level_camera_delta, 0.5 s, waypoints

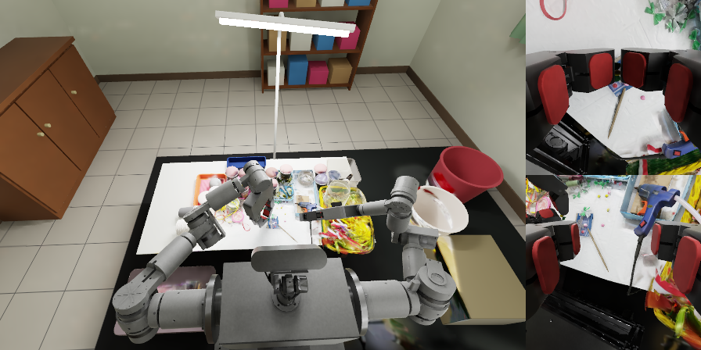R 227 1021 550, -44 82 36, 89 36 28, 106. L -1 1133 597, 11 99 5, 55 -11 83, 2. Camera 1184, -1 79 62, 100 1 0

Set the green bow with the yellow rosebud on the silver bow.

R500500500500500500499 L524511497496459495498
